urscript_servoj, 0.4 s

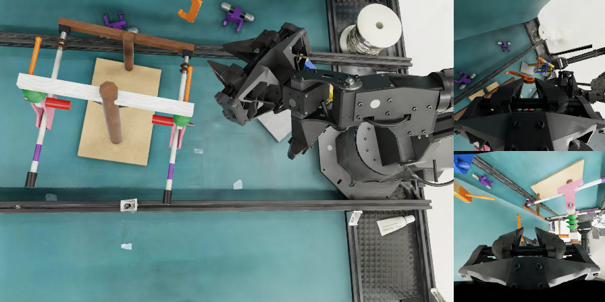R joints 6 -22 36 -46 52 -111, 84 -128 231, 52 52 -67, -74 67 -5, 30. L joints 22 11 -6 -21 40 -32, 170 -72 264, 7 -75 -65, -44 -61 66, 26. Camera -171 -3 758, 22 -22 -95, -3 -97 22
servoj([0.0964, -0.3835, 0.6322, -0.7975, 0.9023, -1.9341]) # right
rq_move(161) # right
servoj([0.3821, 0.1971, -0.1127, -0.3636, 0.7038, -0.5660]) # left
rq_move(172) # left

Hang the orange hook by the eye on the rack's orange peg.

servoj([-0.1416, -0.4308, 0.5520, -0.5381, 0.8090, -2.5328]) # right
rq_move(163) # right
servoj([0.3814, 0.2020, -0.1056, -0.3605, 0.7039, -0.5593]) # left
rq_move(208) # left
